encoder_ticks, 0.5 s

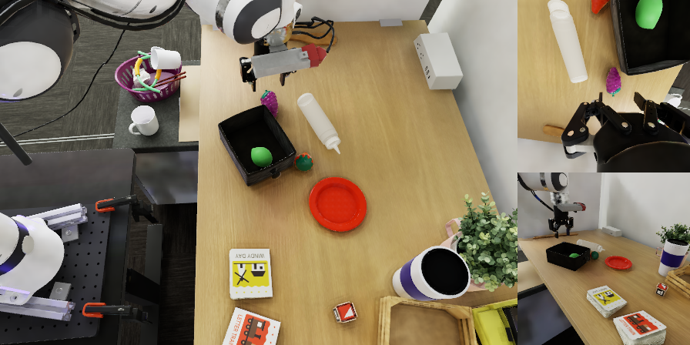R joints 23 37 14 -96 -11 132 -60, 558 388 84, 0 0 -100, -99 -17 0, 73. Camera 474 -201 777, 5 44 -90, 100 -8 2
2308,2464,2205,954,1927,3547,1363,73

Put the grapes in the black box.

2306,2505,2195,957,1918,3584,1358,73
